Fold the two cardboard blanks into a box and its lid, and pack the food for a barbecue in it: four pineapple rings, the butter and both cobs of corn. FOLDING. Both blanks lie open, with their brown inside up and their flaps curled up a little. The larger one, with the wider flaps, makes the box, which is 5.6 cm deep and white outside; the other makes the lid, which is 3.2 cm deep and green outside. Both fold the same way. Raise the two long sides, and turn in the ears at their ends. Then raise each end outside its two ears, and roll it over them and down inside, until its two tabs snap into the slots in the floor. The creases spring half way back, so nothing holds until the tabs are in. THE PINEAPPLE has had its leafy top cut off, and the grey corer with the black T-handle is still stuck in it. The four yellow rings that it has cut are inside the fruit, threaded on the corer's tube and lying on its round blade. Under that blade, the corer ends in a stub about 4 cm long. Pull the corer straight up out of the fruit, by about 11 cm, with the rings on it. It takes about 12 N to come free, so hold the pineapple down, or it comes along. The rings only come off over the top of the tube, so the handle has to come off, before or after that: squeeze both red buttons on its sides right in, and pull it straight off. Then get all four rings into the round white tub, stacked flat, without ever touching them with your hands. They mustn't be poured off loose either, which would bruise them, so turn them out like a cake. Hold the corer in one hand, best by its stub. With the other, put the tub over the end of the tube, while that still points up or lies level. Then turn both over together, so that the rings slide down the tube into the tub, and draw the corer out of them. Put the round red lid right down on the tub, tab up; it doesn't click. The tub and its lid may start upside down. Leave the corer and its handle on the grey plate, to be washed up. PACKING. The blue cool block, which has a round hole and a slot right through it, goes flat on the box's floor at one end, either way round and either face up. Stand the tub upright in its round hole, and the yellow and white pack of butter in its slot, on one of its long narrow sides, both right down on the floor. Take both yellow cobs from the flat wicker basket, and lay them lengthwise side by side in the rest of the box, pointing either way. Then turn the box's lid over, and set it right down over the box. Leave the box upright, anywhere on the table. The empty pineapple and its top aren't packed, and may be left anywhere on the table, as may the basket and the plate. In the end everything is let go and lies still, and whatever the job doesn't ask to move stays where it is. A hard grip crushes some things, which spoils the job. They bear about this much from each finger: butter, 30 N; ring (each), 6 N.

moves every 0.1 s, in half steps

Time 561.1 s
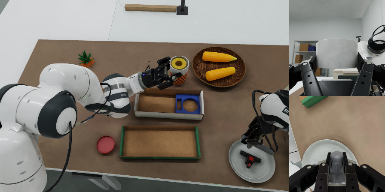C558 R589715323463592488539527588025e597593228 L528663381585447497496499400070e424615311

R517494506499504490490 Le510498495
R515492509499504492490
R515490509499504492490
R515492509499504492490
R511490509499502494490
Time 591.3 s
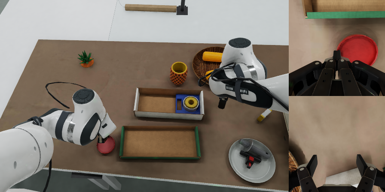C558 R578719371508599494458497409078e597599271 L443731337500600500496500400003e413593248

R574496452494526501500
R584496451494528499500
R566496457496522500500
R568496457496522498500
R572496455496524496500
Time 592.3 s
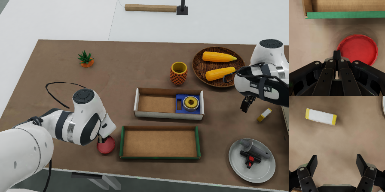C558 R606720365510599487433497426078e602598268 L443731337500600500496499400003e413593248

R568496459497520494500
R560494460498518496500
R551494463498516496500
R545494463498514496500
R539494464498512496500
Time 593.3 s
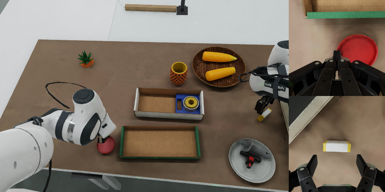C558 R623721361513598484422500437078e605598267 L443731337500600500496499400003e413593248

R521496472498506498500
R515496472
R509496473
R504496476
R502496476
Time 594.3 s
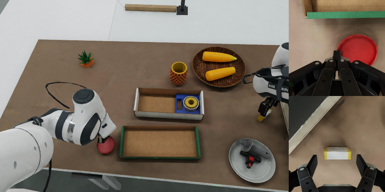C558 R625720358513598482421500439078e605597266 L443731337500600500496499400003e413593248

R498496496
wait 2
R500504504
R500504504
R500504504
R500504504
R500504504
R500504504
R500504504
R500504504
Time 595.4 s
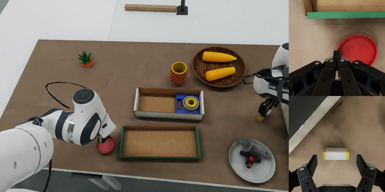C558 R625720357513598483421500439078e605597264 L443731337500600499496499400003e413593248

R500502504
R500500504
R501500506
R501498506
R501498506
R501498506
R500500504
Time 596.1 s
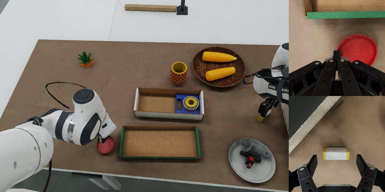C558 R625720357513598483421500439078e605597265 L443731337500600499496499400003e413593248

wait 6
R500512500
R500524500
R500532502
R500528502
R500526502
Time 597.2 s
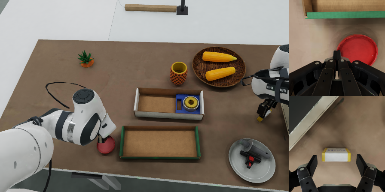C558 R625723358513597482421499439078e605598267 L443731337500600499496499400003e413593248

R500522502
R502522500
R502522500
R502524500
R502522498
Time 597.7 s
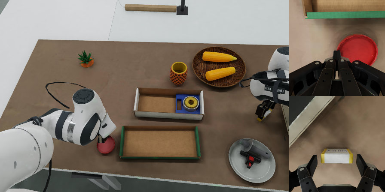C558 R625727358513597481421499439078e605599270 L443731337500600499496499400003e413593248

R502516498
R502510496
R502506496
R502502496
R502502496
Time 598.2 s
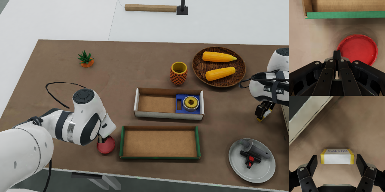C558 R625728359513597482421499439078e606599270 L443731337500600499496499400003e413593248

R501502494
R501502492
R501500494
R501498494
R502494496
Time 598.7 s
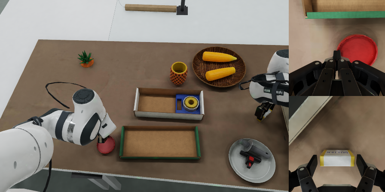C558 R625729358513598482421500439078e606599270 L443731337500600499496499400003e413593248

R500494496
R500494498
R500496498
hold
hold
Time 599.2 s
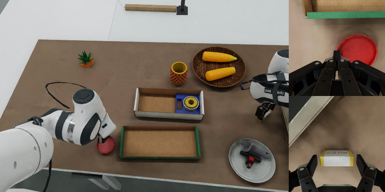C558 R625728358513598483421500439078e606599269 L443731337500600499496499400003e413593248

hold
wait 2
R500500502500498500482
R498500502500498500482
R498500502500498500483
hold
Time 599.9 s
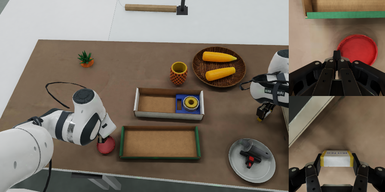C558 R625729358513598483421500439061e606599269 L443731337500600499496499400003e413593248

hold
hold
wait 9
R498454500
R496408502
R470396505498494498500
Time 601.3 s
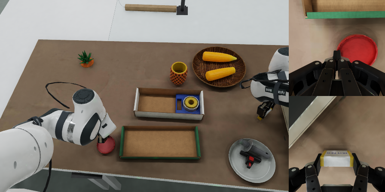C558 R625724359514598484422501438061e605598267 L443731337500600499496499400003e413593248

R444400506496488496500
R422418506494484497500
R412442505491480495500
R410456507491480493500
R413464511491480493500
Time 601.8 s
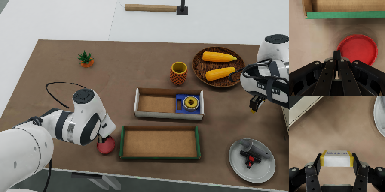C558 R610711361518597485430502428061e602596262 L443731337500600499496499400003e413593248

R438472506491488493500
R439474508491490493500
R433476513491490491500
R421476516491486491500
R435482515491492491500
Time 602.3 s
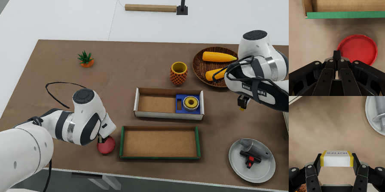C558 R598707362522596486439502421061e599596262 L443731337500600499496499400003e413593248

R431486517491492491500
R428488519489490491500
R418486520489486491500
R434490519491492491500
R430492519491490491500
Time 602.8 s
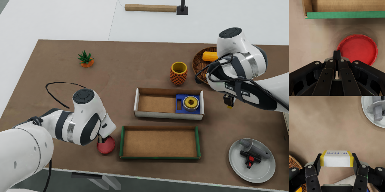C558 R584704365527595486449502414061e596598266 L443731337500600499496499400003e413593248

R426492520489490491500
R414492521489488489500
R432494519491492491500
R428498519489490491500
R426500522489490491500
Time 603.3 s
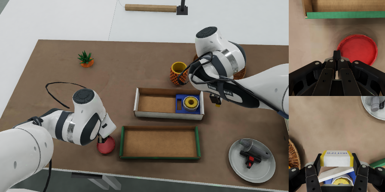C558 R570703367532594486459500409061e591600272 L443731337500600499496499400003e413593248

R414500523489488489500
R430500519489490491500
R426504520489490491500
R424506522489488491500
R414506525487486491500
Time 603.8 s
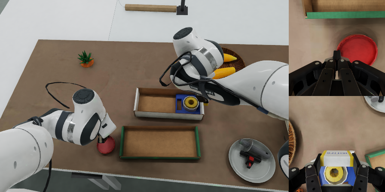C558 R555704370538591486469498405061e585606280 L443731337500600499496499400003e413593248

R430506521489490493500
R426508522487488493500
R424512522487486491500
R418512522485486491500
R430512519487488493500
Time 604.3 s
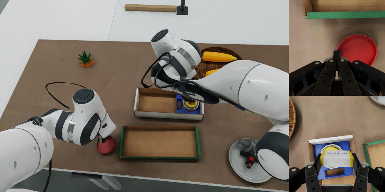C558 R543705372543589486478496403061e578612286 L443731337500600499496499400003e413593248

R436512521487490493500
R446510520487490495500
R452508519489492495500
R457506516489494495500
R465506512490494497500
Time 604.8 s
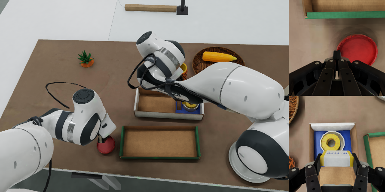C558 R532708374547587486485492401061e570621292 L443731337500600499496499400003e413593248

R471506509492496497500
R475504509492496497500
R479502506492498497500
R479502506492498497500
R479504506492498497500
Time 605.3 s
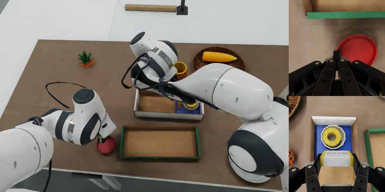C558 R527708375548587486488490401061e567626294 L443731337500600499496499400003e413593248

R484504506494498497500
R490502503494500499500
R496500500494500499500
R500498500494500499500
R500498500494500499500
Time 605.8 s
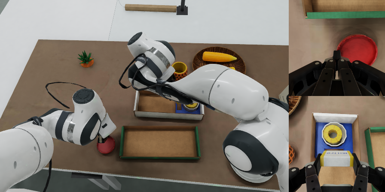C558 R526709376549586486489490401061e565628295 L443731337500600499496499400003e413593248

hold
hold
hold
hold
hold
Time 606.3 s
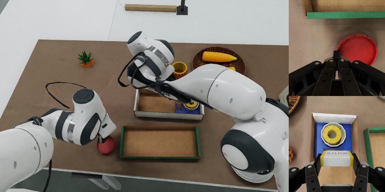C558 R526709376549586484489487401061e564630297 L443731337500600499496499400003e413593248

hold
hold
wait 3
R504520498
R506540497
R506540497
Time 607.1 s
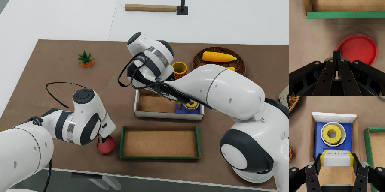C558 R526710376549585483489487401061e564631297 L443731337500600499496499400003e413593248

R506550499
R506550501
R506546501
R508542501
R508536501
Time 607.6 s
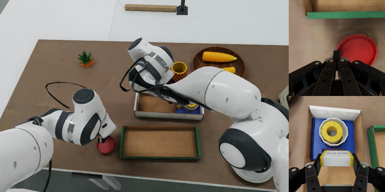C558 R526717375550585482490485402061e564633298 L443731337500600499496499400003e413593248

R510530501506504501500
R508528501506504501500
R506526501506504501500
R506526501506504499500
R504526502506504499500
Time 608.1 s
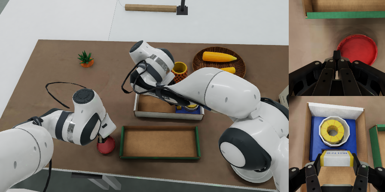C558 R527720375550585482490485402061e565633298 L443731337500600499496499400003e413593248

R504524502506504499500
R502520502506504501500
R502516502506504501500
R502512502506504501500
R504510502506504501500
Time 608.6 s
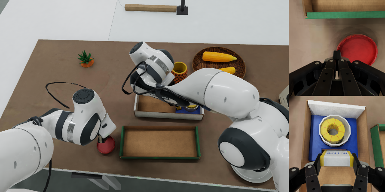C558 R527722376550585482491485402061e564633299 L443731337500600499496499400003e413593248

R504510502506504501500
R504508500506504499500
R504504496
R501496494
R501492494
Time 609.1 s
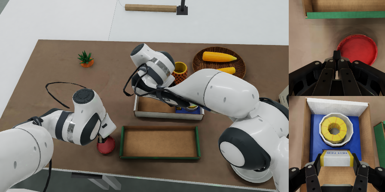C558 R527724376549585483489487401061e565633299 L443731337500600499496499400003e413593248

R502490496
R500494498
hold
hold
R498504498
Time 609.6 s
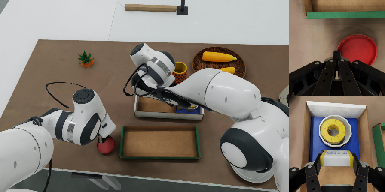C558 R528723376550585484489488401061e565632298 L443731337500600499496499400003e413593248

R498504500
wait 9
R495502507
R491502513
R490502517
R488502521
R490502517
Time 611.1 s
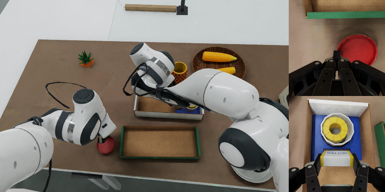C558 R527723377549586485489489401061e564633298 L443731337500600499496499400003e413593248

R493500513
R496504504498500504500
R500510500501500506500
R504514498506498518500
R507518493511498525500
